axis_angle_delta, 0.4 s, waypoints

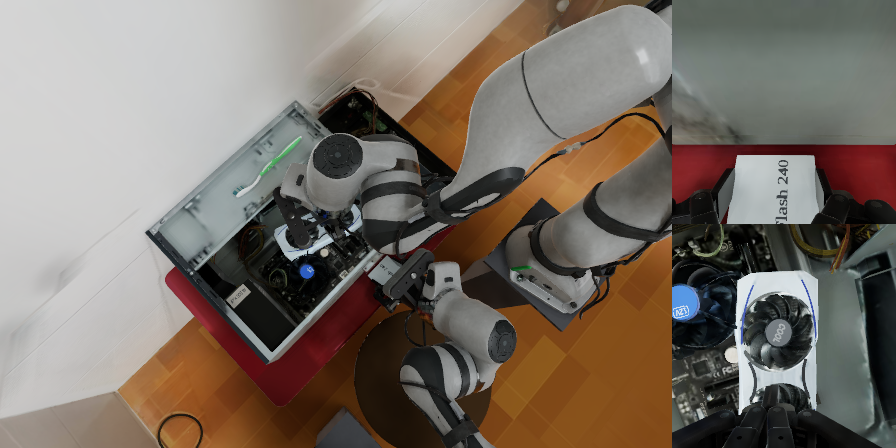R 398 -30 106, 6 7 -100, 95 -32 3, 0. L 229 -60 10, 65 0 -76, 0 -100 0, 69. Camera 211 123 997, 18 -18 -97, -71 -70 0

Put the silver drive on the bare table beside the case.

right position: 0.0 0.1 0.0; rotation: 0.25 -0.48 0.84 0.1; gripper: 4.1
left position: -0.1 0.1 0.1; rotation: 0.16 0.59 -0.79 0.8; gripper: 8.6
